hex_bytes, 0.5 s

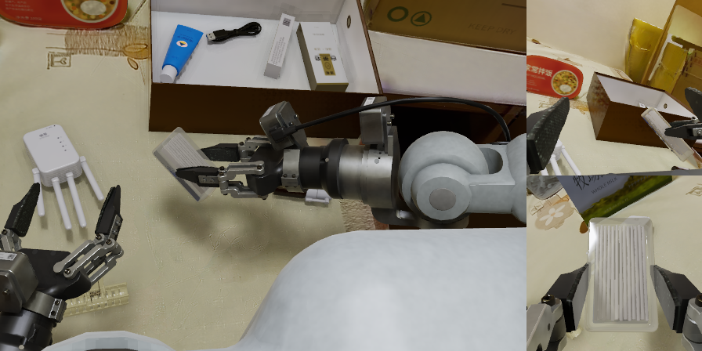R 53 675 426, -86 47 21, 41 36 84, 51. L -70 613 342, 17 -3 98, 89 -43 -17, 90. Camera 829, 17 84 52, 98 -20 0

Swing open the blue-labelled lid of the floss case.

9107B983490D94E9059B98307CA82075F8626EB1B5
